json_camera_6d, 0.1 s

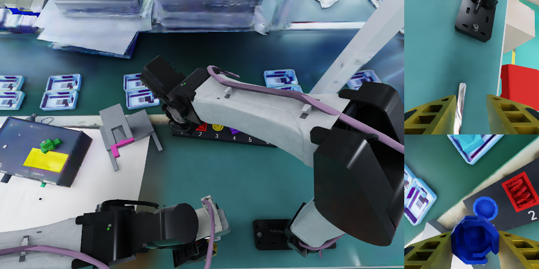R -57 -55 570, -14 0 99, 75 65 11, 42. L 17 236 464, 69 39 61, 23 68 -70, 30. Camera 590, 0 -41 -91
{"right": {"position": [-0.057, -0.055, 0.570], "rotation": [0.644, -0.760, 0.088, 0.752, 0.650, 0.107], "gripper": 0.042}, "left": {"position": [0.017, 0.236, 0.464], "rotation": [0.687, -0.620, -0.378, 0.229, 0.679, -0.697], "gripper": 0.030}}

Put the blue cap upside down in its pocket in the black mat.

{"right": {"position": [-0.053, -0.053, 0.587], "rotation": [0.621, -0.782, -0.048, 0.782, 0.623, -0.021], "gripper": 0.028}, "left": {"position": [-0.015, 0.251, 0.481], "rotation": [0.800, -0.464, -0.379, 0.210, 0.810, -0.548], "gripper": 0.030}}
